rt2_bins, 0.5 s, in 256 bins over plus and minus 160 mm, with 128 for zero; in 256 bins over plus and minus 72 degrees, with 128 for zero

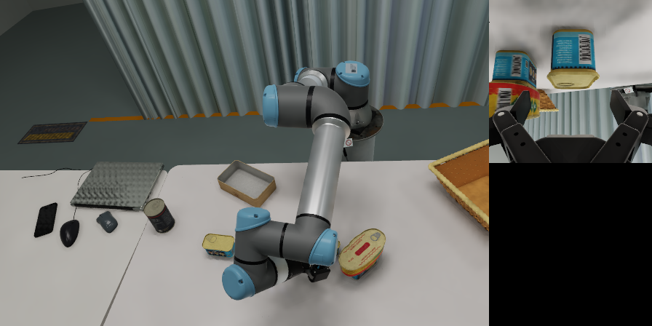R 617 227 70, -80 14 -59, -18 -98 0, 89. Camera 1020 538 954, -44 -56 -70, -63 75 -20

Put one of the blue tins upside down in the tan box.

0 128 128 120 128 128 128 125
